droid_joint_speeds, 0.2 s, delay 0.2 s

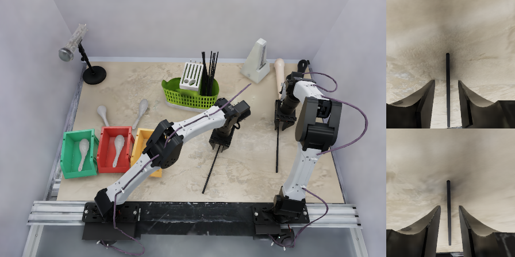R joints -11 123 88 -55 0 0, 367 -366 21, 1 -1 -100, -17 -98 1, 27. L joints -55 149 136 -73 -3 -35, 268 -96 19, 7 -2 -100, -35 -94 0, 30. Camera -152 11 975, 47 0 -88, 1 -100 0

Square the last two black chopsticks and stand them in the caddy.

[0.00, 0.14, 0.05, -0.01, 0.01, 0.01, 0.68, 0.00, 0.09, 0.05, -0.01, 0.01, -0.01, 0.64]
